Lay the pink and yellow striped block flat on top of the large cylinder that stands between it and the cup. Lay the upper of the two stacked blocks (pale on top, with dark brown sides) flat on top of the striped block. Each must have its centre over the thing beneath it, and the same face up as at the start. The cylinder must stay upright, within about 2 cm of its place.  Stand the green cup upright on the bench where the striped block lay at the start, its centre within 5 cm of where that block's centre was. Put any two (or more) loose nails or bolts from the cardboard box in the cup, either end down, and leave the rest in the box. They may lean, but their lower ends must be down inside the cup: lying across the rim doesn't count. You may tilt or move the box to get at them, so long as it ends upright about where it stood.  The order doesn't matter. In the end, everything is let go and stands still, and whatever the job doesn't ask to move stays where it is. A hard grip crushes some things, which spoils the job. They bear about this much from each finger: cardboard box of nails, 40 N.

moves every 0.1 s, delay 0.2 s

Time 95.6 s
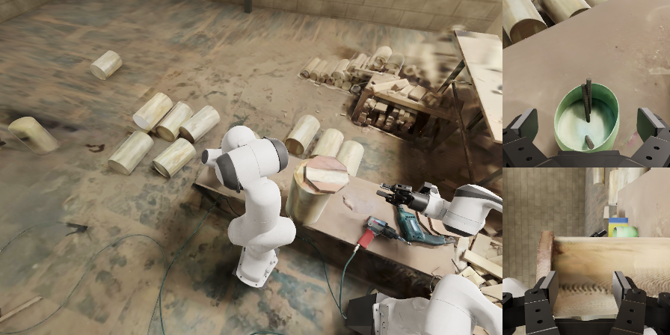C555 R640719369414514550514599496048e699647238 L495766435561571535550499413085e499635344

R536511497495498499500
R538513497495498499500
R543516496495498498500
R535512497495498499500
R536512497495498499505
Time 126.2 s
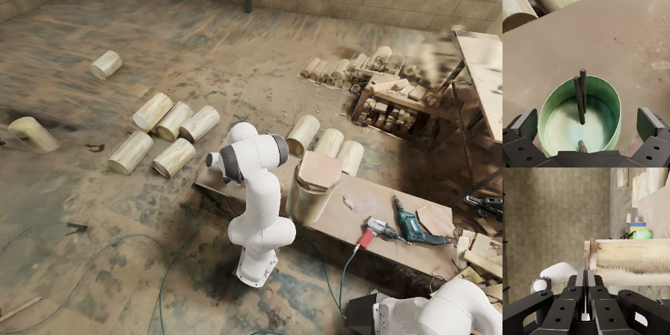C555 R706699347413500550500600499001e701656221 L500776436562571534549498413085e500638354

L501505508
L501503508
L500502508
L501502508
L501502506
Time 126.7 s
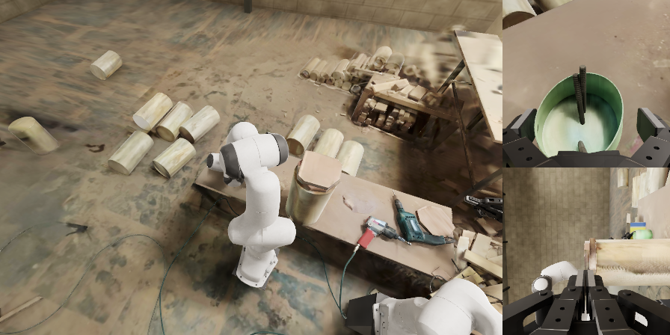C555 R706699347413500550500600499001e701656221 L500777437562571534549498413085e501639356

L500502503
L499501501
L498500500
L498499500
hold
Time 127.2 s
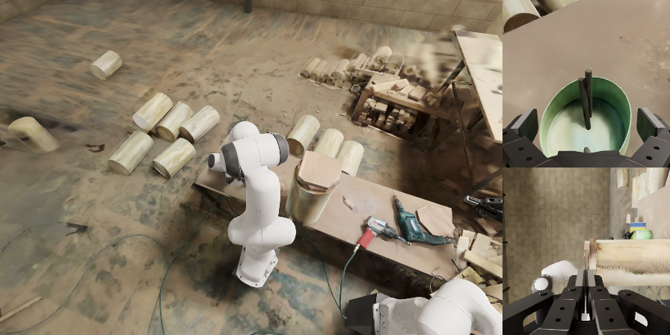C555 R706699347414500550500600499001e701656221 L501778438561571535550500413085e501640356

hold
hold
hold
hold
L501499500500500500460
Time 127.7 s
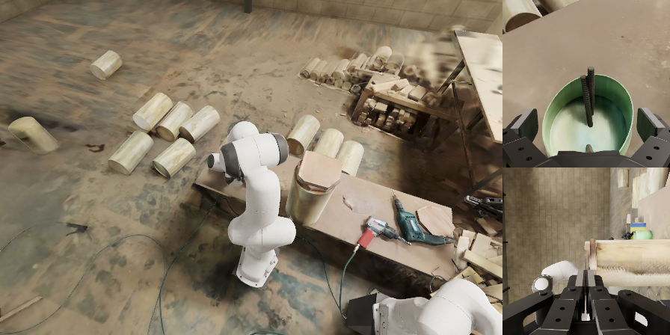C555 R706699347414500550500600499001e701656221 L500778438561571536550500413085e501640356

L501499500500500500460
L500499500500500500460
L500499499500500500460
L500499499500500500460
L500499499500500500460
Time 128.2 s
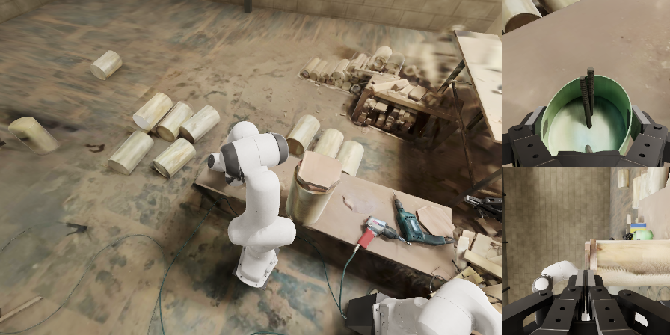C555 R706699347414500550500600500001e701656221 L500778438561571536550500413068e501639356

L500499499500500500460
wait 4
L501476499
L502452499
L508429497499498500490
L513413495500495500490
L513430493501495499490
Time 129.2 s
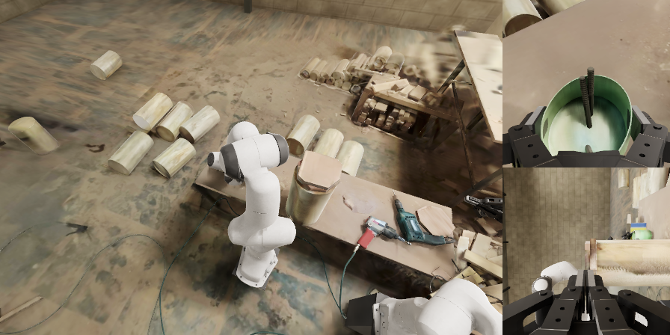C555 R706699347414500550499600500001e701656221 L500772439561571534549500413068e501637350

L519431489501495499490
L522433486499495499490
L525428486498495500490
L526420488499494500490
L526415489500493500490
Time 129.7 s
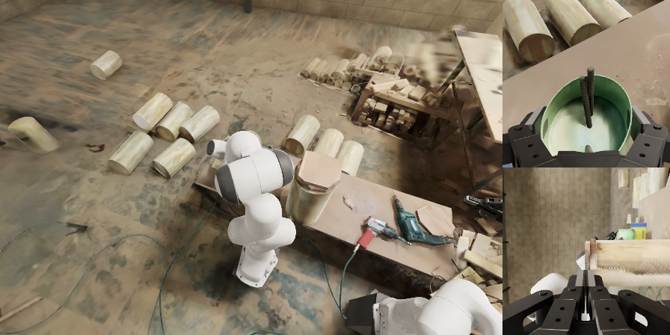C555 R706699347414500550499600500001e701656221 L504747439559571538554500416068e501632326

L525415488500492500490
L523417486500492500490
L521419486500492500490
L520421485499493499490
L521421485499493499490
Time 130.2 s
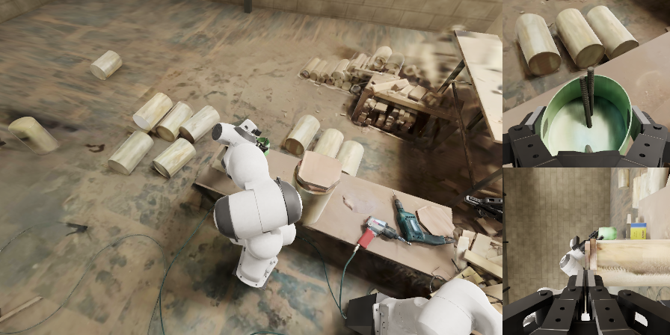C555 R706699347414500550499600500001e701656221 L513716438556571544561502421068e504633302

L525421486498493499490
L528422487498492499490
L537427486497491499490
L543432485497490499490
L545447485497490500490
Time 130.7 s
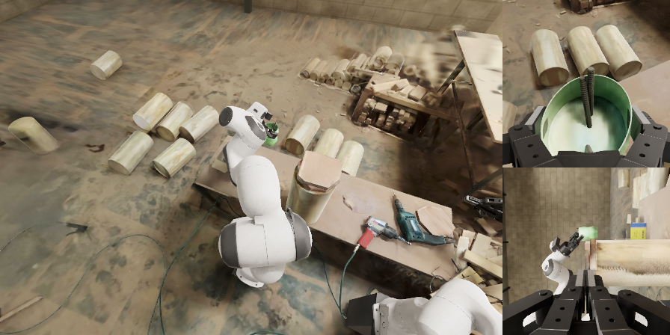C555 R706699347414500550499600500001e701656221 L523689435552570550568502427068e508639286

L544459485497490500490
L541469486497490500490
L527479490498492500490
L527483492498491500490
L529485493499490500490
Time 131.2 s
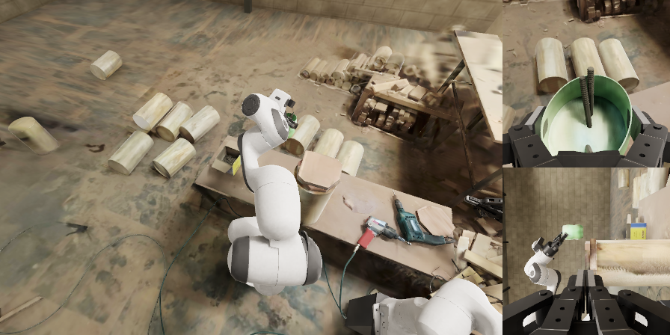C555 R706699347414500550499600500001e701656221 L541674430547570554575501434068e513643278

L536485493499489500490
L530486495500490500490
L532487494501490500490
L533489494501489500490
L538490494501489500490
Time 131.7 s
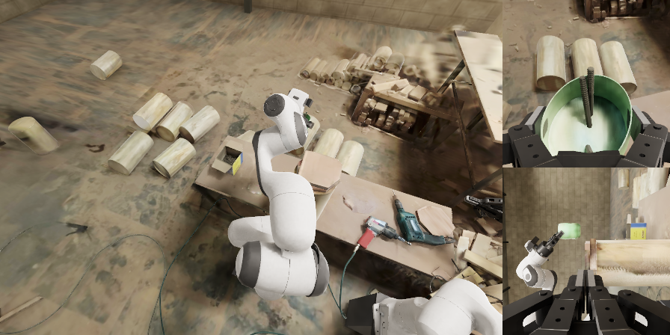C555 R706699347414500550499600500001e701656221 L554672426542571556580500440068e518646274

L531490495501490500490
L532490495501490500490
L534489495501489499490
L539489495501489499490
L532489496502491500490
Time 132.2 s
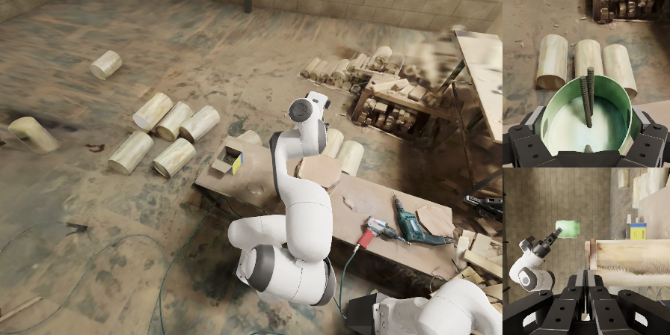C555 R706699347414500550499600500001e701656221 L568672423536572560586500449068e523649271

L533488496502490500490
L535487496502489500490
L540487495502489499490
L533487496502491499490
L534487496502491499490
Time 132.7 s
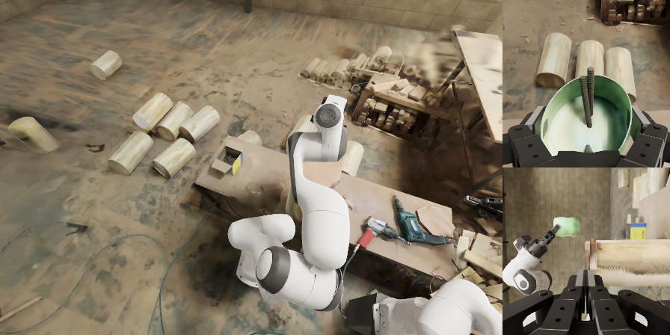C555 R706699347414500550499600500001e701656221 L583672420530572563590500457068e529652270

L535486496502490499490
L541486495502489499490
L534486496502490500490
L536489495502490500490
L537490493501490500490
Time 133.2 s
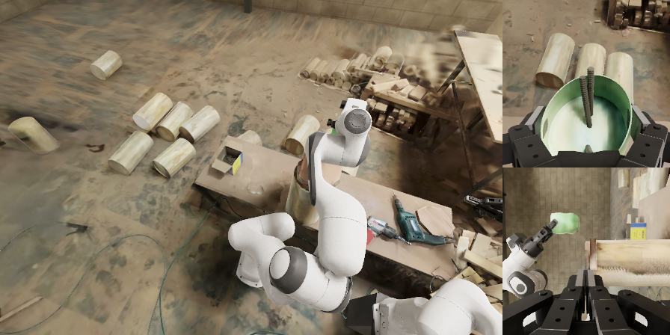C555 R706699347414500550499600500001e701656221 L597672417524571566594500466068e536655270

L541492492500489500490
L533491493500491500490
L533495493501490500490
L534499493501490500490
L538503491501489500490
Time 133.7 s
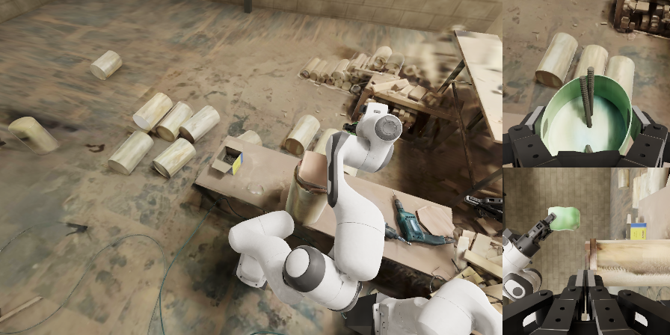C555 R706699347414500550499600500001e701656221 L611674415518571568597500474068e544659271

L530501493501491500490
L529505493501491500490
L527510494502491500490
L530515493502491500490
L524510494502492500490
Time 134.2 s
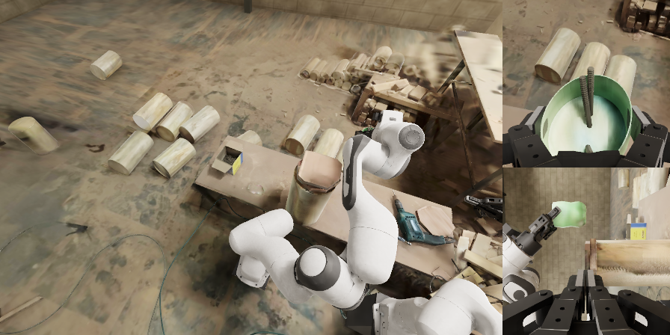C555 R706699347414500550499600500001e701656221 L623681412512572569598500482068e552664272

L521514495502493500490
L519518495502494499490
L520524495502494499490
L517517496502495498490
L517519497503496498490
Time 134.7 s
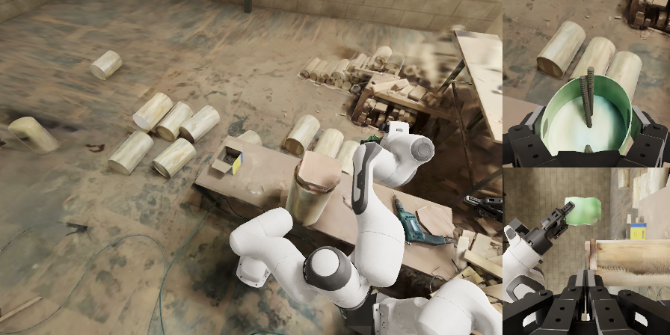C555 R706699347414500550499600500001e701656221 L630694410506572569599502489068e557669272

L516521498503497497490
L517526499503497497490
L514519500504498496490
L512521500504498496490
L511523500504498496490
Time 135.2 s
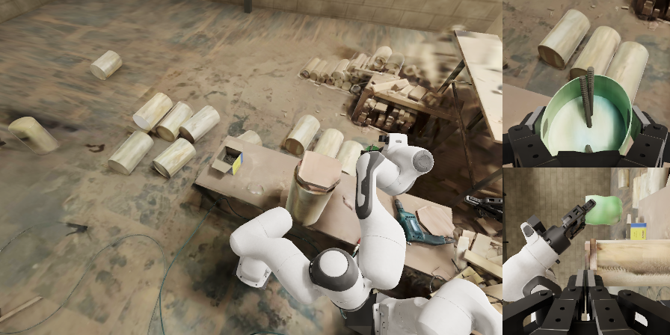C555 R706699347414500550499600500001e701656220 L635708409503573568600503492068e561674272

L512528499504498496490
L511520499504498496490
L512522499504498497490
L513524499504498497490
L515529499504498496490
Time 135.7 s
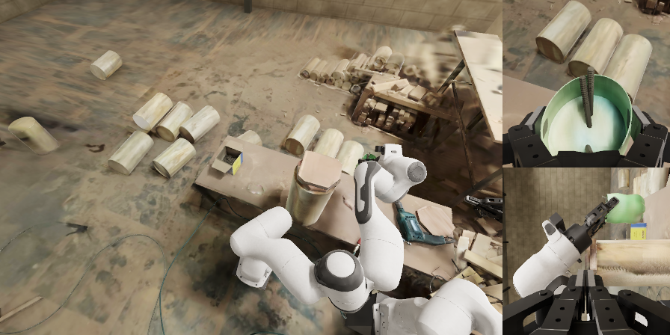C555 R706699347414500550499600500001e701656220 L637722408501573568600503494068e564679272

L513521500504499496490
L513522500505499496490
L514523500505499496490
L516528498504499496490
L515520498504499496490
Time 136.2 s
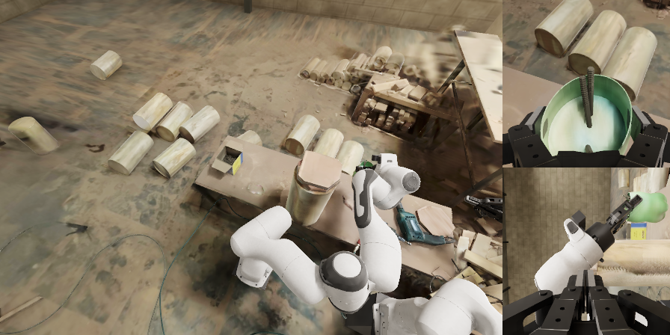C555 R706699347414500550499600500001e701656220 L639737408500573568600504496068e567685272

L516522499504499496490
L518523499504499496490
L521529499504499496490
L521521499504499496490
L521523499504500496490
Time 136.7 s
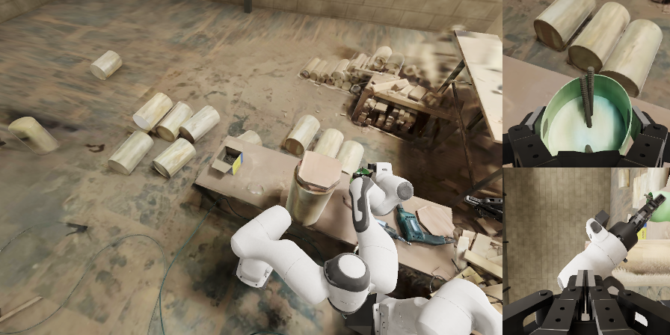C555 R706699347414500550499600500001e701656220 L640752407498573568600504498068e570691272

L522524499504500496490
L523528498503500495490
L522520499503500495490
L520518499503500496490
L519514500503501496490
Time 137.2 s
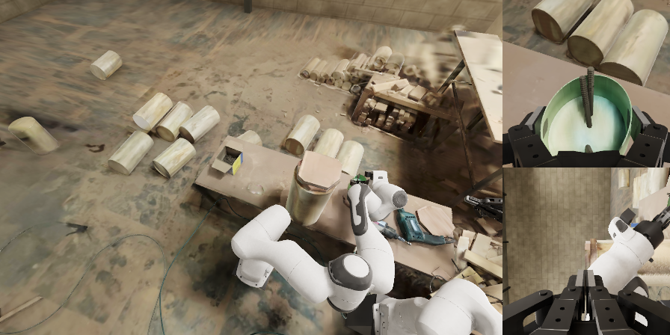C555 R706699347414500550499600500001e701656220 L642766407497573569600504500068e573698274

L519511499503501495490
L518509498503501495490
L518506498503501495490
L518502498503501496490
L518498498503501496490
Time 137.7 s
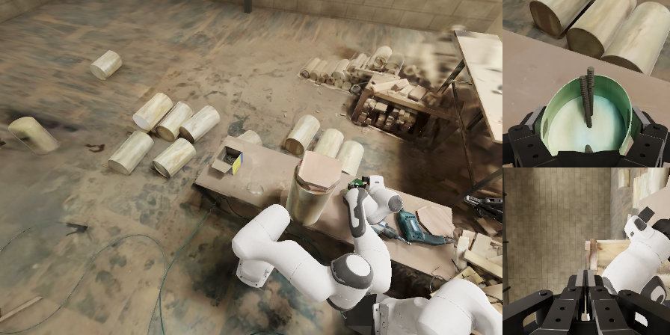C555 R706699347414500550499600500001e701656220 L642776407496572569600504501068e575704275

L518496498503502495490e501500502
L518496497503502495490e501498502
L517495497502502495490
L516496496501501496490
L515499495501501496490
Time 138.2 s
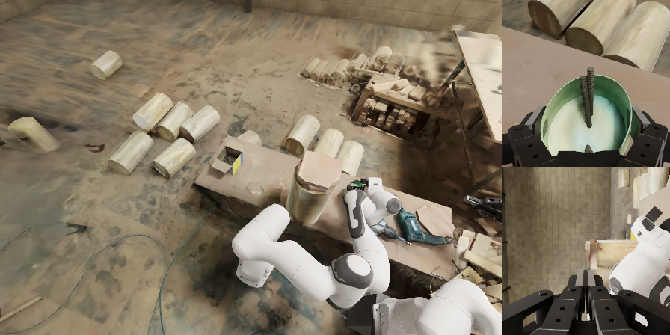C555 R706699347414500550499600500001e701656220 L643778408497571570600504500068e575706275

L515499495501501496490
L515499494501501497490
L514499494500501497490
L514499494
L514499494
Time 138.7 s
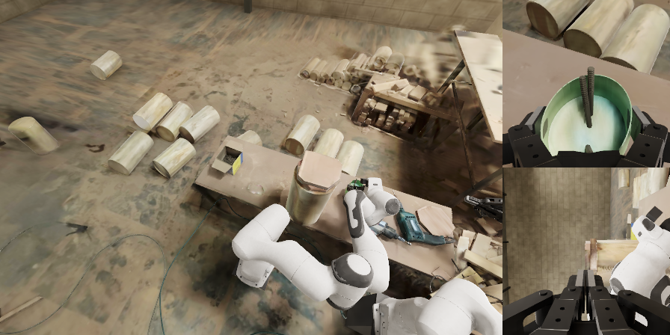C555 R706699347414500550499600500001e701656220 L643778408498571571600503500068e575706276

L514499494
L513499494
L511499494
L507499496
L503499498
hold
L498499500
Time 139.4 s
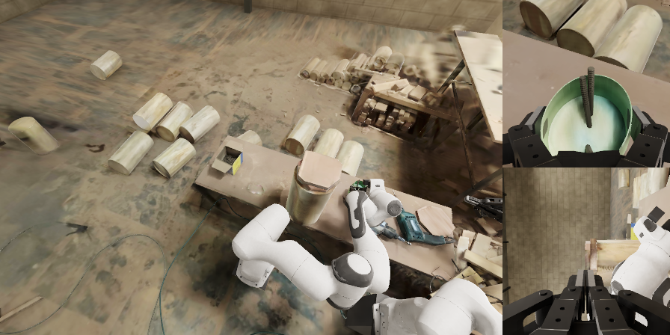C555 R706699347414500550499600500001e701656220 L647778407500570571600500499068e576706276

L498499500
L498499500
L498499500
L498499500
L498499499
L498499499
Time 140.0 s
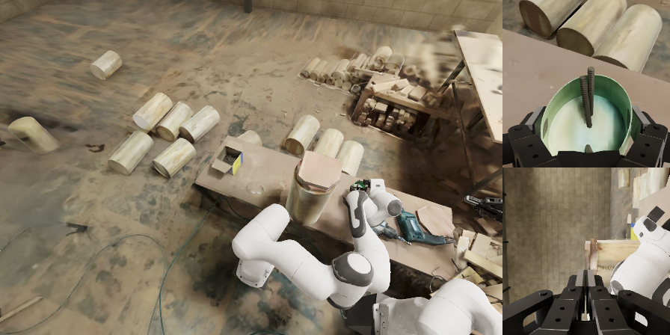C555 R706699347414500550499600500001e701656220 L647778407500571571600500500068e576705276

L498499499
L498499500
L498499500
L498499500
L498499500
L498499500
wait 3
L499499499501500500517
L500499499501500500517
L500499500501500500517
L501499500501500500511
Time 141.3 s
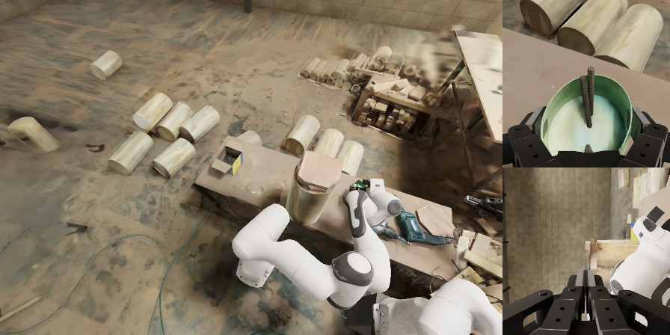C555 R706699347414500550499600500001e701656220 L646779407500571570600500500074e576705276

hold
L501499501
L501499501
L501499501
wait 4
L500486496
L500472491
L500459486
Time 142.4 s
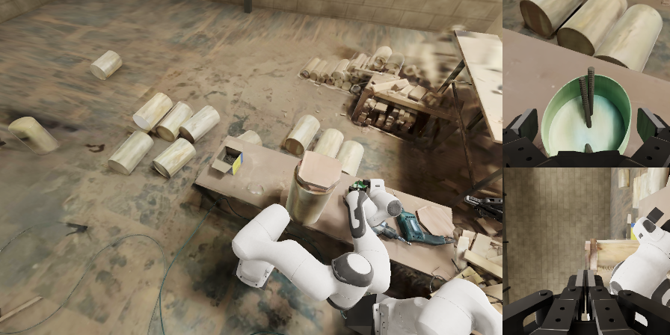C555 R706699347414500550499600500001e701656220 L646778406500571571600500499085e575704275

L497453482
L494447480497498501500
L492443480495498501500
L492440481494498501500
L492440481494498501500
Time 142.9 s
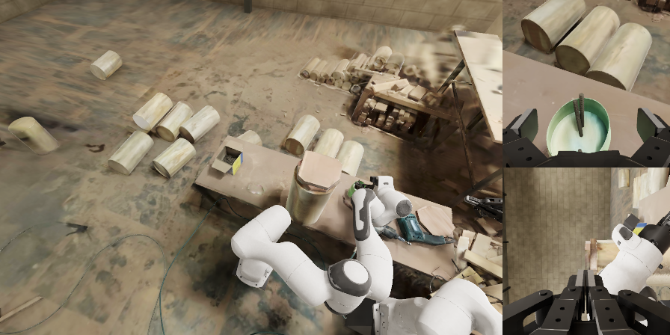C555 R706699347414500550499600500001e701656220 L648758402502567574600499498085e571700270

L492461486494499501500
L492483490494500502500
L492501494494500502500
L492509497494500503500
L493510498495500503500
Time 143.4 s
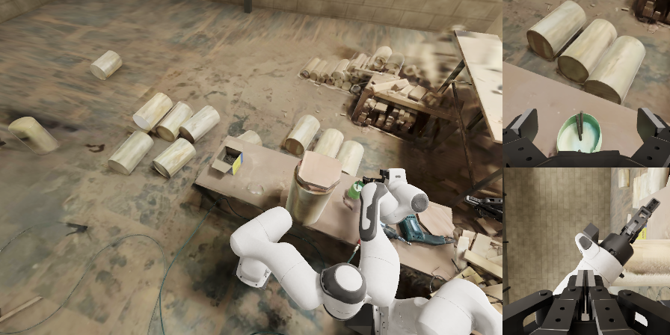C555 R706699347414500550499600500001e701656220 L648741398502567574600498500085e566693267

L494509497495500503500
L497507497496501502500
L499505498496501501500
L500504498
L501502499
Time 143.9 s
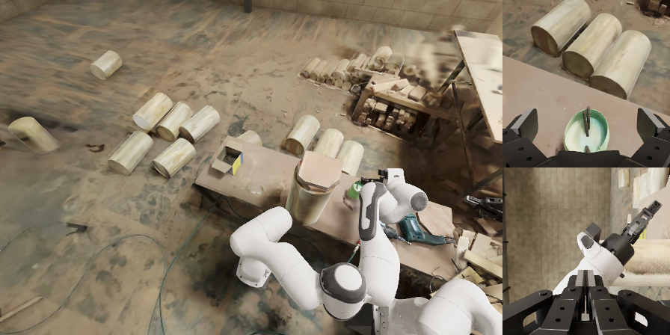C555 R706699347414500550499600500001e701656220 L646742398500569572600500500085e566692267

hold
hold
L501500502
L501500502
L501500502
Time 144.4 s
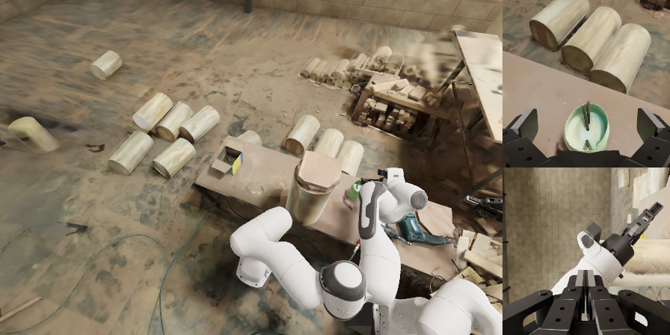C555 R706699347414500550499600500001e701656220 L646743397500571570600500499085e566690267

hold
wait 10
R500500500500500500540
R500500500500500500540
R500500500500500500540
R500500500500500500540
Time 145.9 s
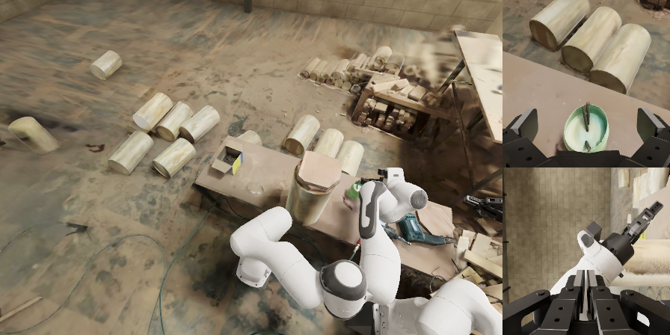C555 R706699347414500550499600500013e701656220 L646743398500571570600500500085e566691268

R500500500500500500540
R500500500500500500540
R500500500500500500540
R500500500500500500537
R500500500500500500528
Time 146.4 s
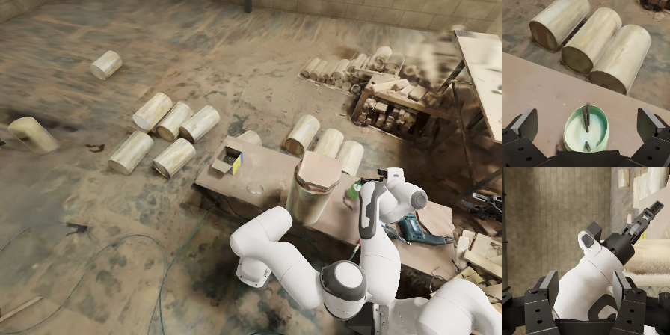C555 R706699347414500550499600500057e701656220 L646743398500571571600500500085e566691268

R500500500500500500520
R500500500500500500511
hold
hold
hold
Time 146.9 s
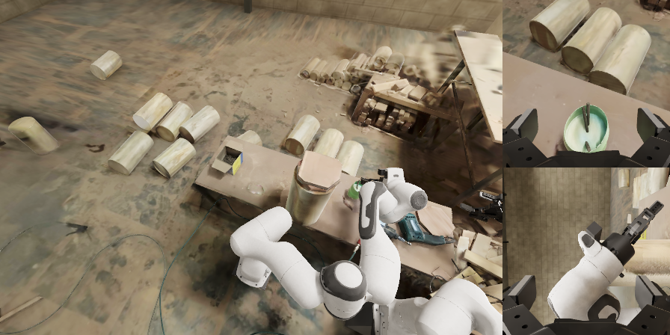C555 R706699347414500550499600500085e701656220 L646743398500571571600500500085e566691268

hold
hold
hold
hold
hold
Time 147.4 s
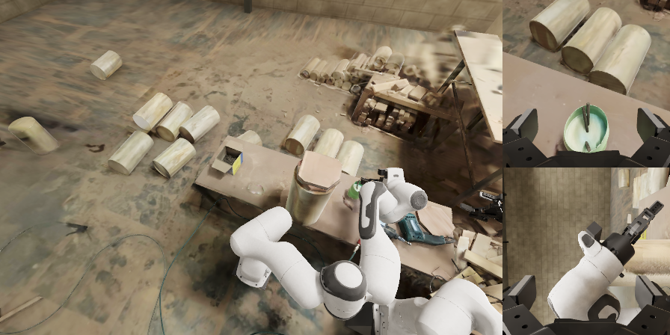C555 R706699347414500550499600500085e701656220 L646743398500571571600500500085e566691268

hold
hold
hold
hold
hold
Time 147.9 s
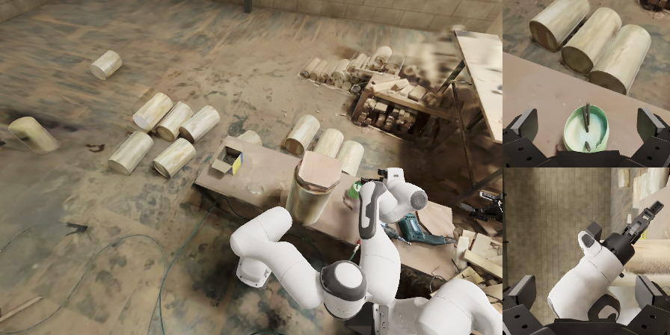C555 R706699347414500550499600500085e701656220 L646743398500571571600500500085e566691268

hold
hold
hold
hold
hold
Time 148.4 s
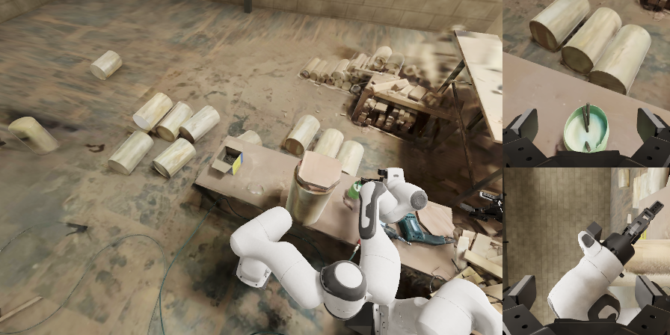C555 R706699347414500550499600500085e701656220 L646743398500571571600500500085e566691268

done
